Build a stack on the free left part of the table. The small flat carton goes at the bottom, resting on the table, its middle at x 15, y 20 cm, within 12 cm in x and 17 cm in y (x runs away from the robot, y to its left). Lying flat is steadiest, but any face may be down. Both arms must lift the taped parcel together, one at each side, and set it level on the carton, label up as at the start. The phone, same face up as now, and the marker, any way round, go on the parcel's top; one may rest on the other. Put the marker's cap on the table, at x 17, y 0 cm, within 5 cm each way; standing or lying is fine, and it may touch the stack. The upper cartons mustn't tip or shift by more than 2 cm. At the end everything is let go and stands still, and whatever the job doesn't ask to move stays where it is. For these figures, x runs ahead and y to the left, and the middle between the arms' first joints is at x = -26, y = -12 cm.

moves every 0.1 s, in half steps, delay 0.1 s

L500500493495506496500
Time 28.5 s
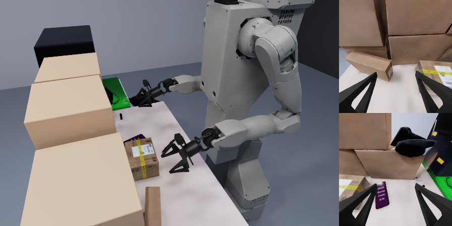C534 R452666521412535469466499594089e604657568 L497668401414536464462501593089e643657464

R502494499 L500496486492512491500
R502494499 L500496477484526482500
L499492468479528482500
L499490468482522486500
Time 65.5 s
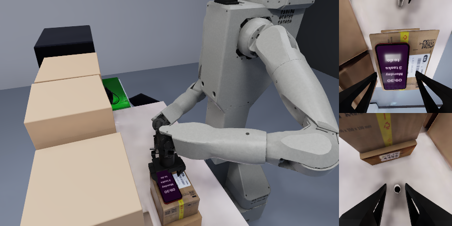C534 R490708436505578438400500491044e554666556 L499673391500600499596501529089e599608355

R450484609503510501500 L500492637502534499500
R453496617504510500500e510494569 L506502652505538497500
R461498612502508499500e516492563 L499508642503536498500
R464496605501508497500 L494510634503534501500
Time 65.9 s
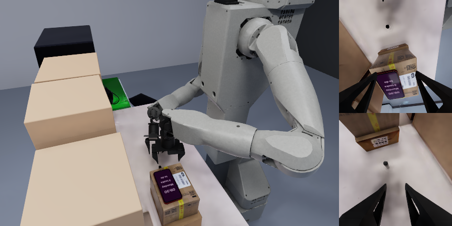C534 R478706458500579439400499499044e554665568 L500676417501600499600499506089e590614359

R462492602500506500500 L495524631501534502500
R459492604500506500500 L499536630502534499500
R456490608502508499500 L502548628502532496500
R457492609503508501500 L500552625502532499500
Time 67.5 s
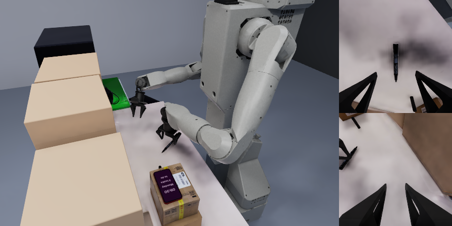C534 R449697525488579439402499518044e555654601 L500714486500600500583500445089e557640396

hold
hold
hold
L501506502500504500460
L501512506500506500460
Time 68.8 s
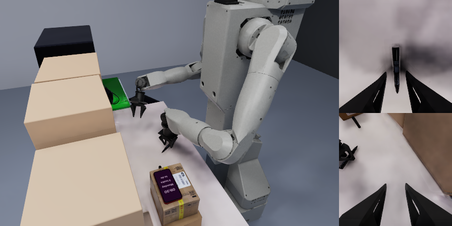C534 R449697525489579439402499517044e555654601 L500723487500600501582500442044e559644399

hold
hold
L501500502500500500460
L500500500500500500460
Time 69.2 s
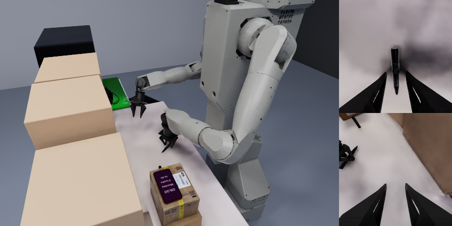C534 R449697525489579439402499517044e555654601 L500723487500600501581500442030e560644399

L500498500500500500470
L500500500500500500488
L500500500498500501488
L500500500498500501488
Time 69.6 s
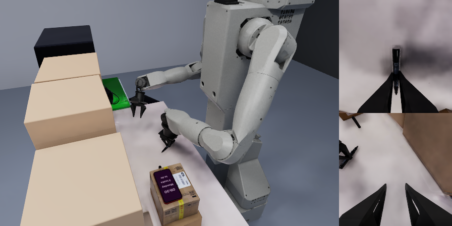C534 R449697525489579439402499517044e555654601 L500723487500600500581500442013e560644399

L500488500
L502478499
L501464497
L499452498
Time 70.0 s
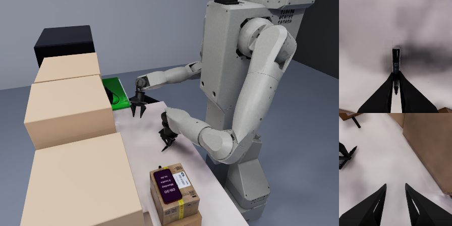C534 R449697525489579439402499517044e555653601 L501720488500600501581500441013e559644399

L497458495
L496468493
L497484492
L500492493
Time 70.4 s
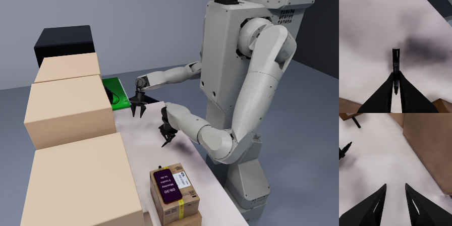C534 R449697525489579439402499517044e555653601 L500714488499600500581501441013e558642398

L500498493
L500498493
L500498496
L500498496
L500498496
hold
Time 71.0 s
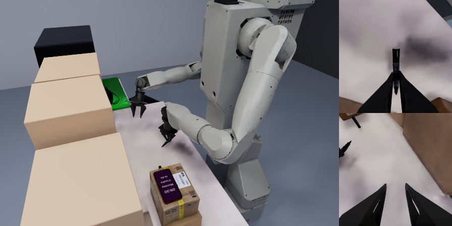C534 R449697525489579439402499517044e555653601 L500714488500600500581500441013e558642397

hold
hold
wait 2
L501488487502496499490
L505476473502492499490
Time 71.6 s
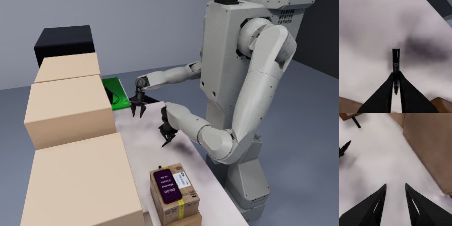C534 R449697525489579439402499517044e555653601 L501713487500600501581500442013e559641395

L508454441500484500490
L512440417497478499490
L515424399497474499490
L514418390498470501490
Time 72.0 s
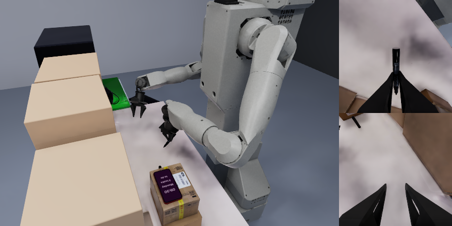C534 R449697525489579439402499517044e555653601 L502701474501600500589500454013e564635385

L517416388498470501490e548436411
L520418388498472501490e549430413
L515420384498470501490
L515422380498468501490
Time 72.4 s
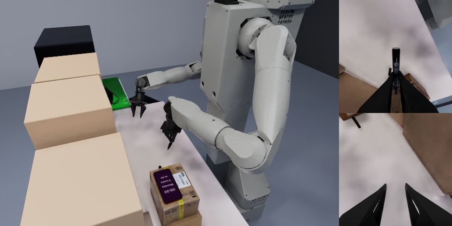C534 R449697525489579439402499517044e555653601 L505684454500600501596500474013e574624370

L521442371497466499490
L528456367499464498490
L527476358497460499490
L528490353497458499490e605436453
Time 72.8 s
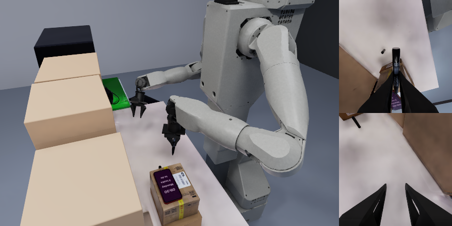C534 R449697525489579439402499517044e555653601 L507673431500600501600500497013e588612358

L532502348497458499490e606438462
L534510347499458498490e603440469
L531518358499462498490
L532524374496466498490
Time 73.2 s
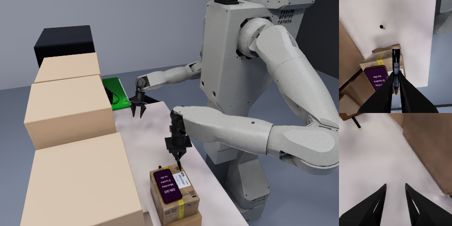C534 R449697525489579439402499517044e555653601 L511671403499600501597501524013e604602352

L521536421496478498490
L513548457499488498490
L506550487
L506544499
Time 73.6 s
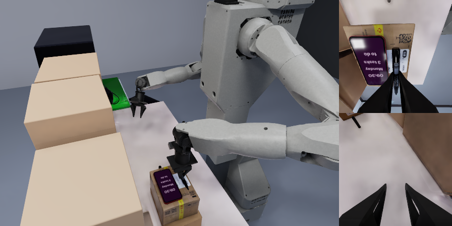C534 R449697525489579439402499517044e555653601 L514678391500600500594500535013e612598351

L502534503
L498528501
L498518501e503518508
L498510501e504514507
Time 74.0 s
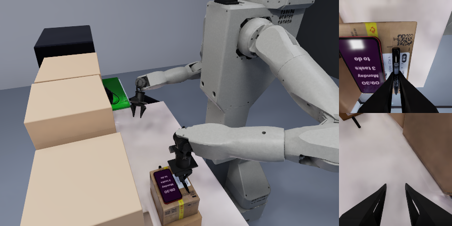C534 R449697525489579439402499517044e555653601 L514682392500600500594500535013e612600352

L504510502
L507508503
L503506501
L503506501
L503504501
L503504501
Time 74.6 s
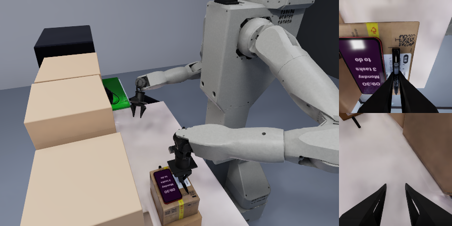C534 R449697525489579439402499517044e555653601 L514682392499600500594500535013e612601352

hold
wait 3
L500500500500500500520
L500500500500500500520
L500500500500500500517
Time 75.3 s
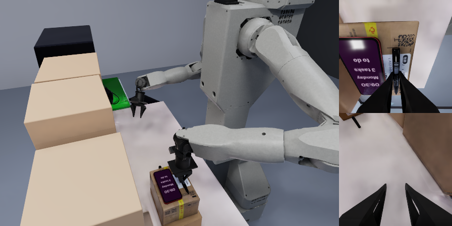C534 R449697525489579439402499517044e555653601 L514683392500600500594500535029e612602352

hold
hold
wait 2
L500486500
L500474500
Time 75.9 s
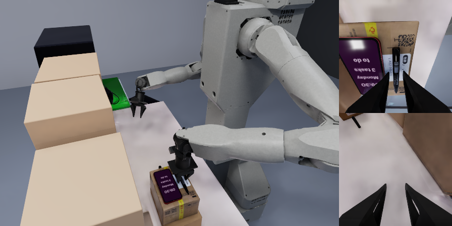C534 R449697525489579439402499517044e555653601 L515683392500600500594500535031e612601352

L505446497
L511422495
L529416482
L546426476
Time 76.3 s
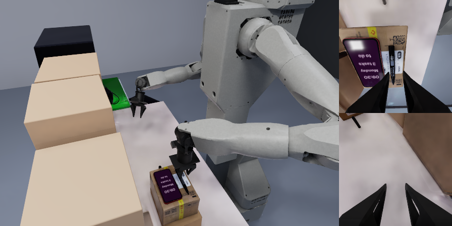C534 R449697525489579439402499517044e555653601 L517671392500600501594500534031e615595350

L548450479
L540470485
L519486493
L507494500
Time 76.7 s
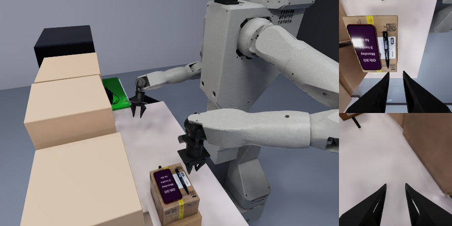C534 R449697525489579439402499517044e555653601 L525664388501600500594499535031e622585348

hold
hold
L497498502
L497498502
hold
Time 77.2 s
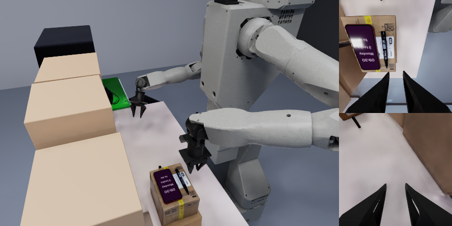C534 R449697525489579439402499517044e555653601 L525664388501600500594499535031e622584348

hold
hold
hold
hold
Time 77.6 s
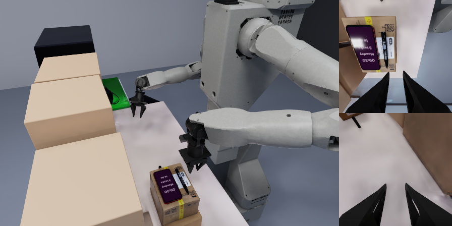C534 R449697525489579439402499517044e555653601 L525664389500600500594500535031e622584348

hold
hold
hold
hold
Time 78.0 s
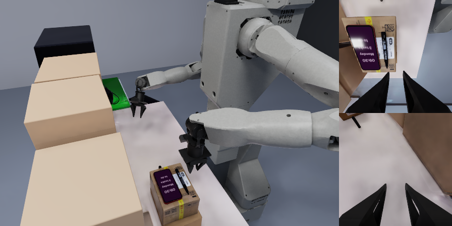C534 R449697525489579439402499517044e555653601 L525664389500600500594500535031e622584348

hold
hold
hold
hold
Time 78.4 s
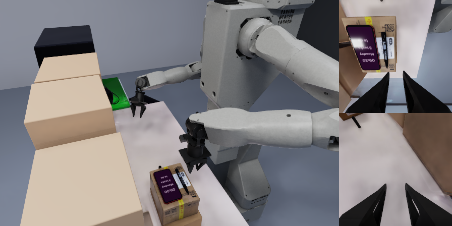C534 R449697525489579439402499517044e555653601 L525664389500600500594500535031e622584348

done
